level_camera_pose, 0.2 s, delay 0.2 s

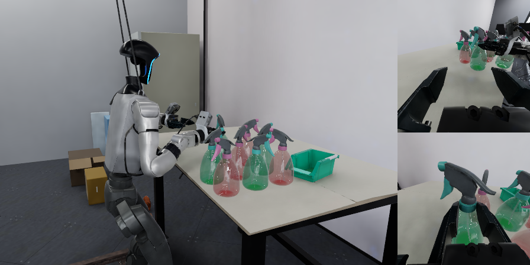R 86 265 1186, 77 0 64, 64 1 -77, 30. L -50 263 1334, 88 7 -47, -47 -2 -88, 81. Camera 409, 0 22 98, 100 0 0
R522566547577500564564501423030 L487566584588507453453498412081

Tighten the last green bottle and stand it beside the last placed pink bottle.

R525571539584497555555499416000 L487567584588509453453497412082
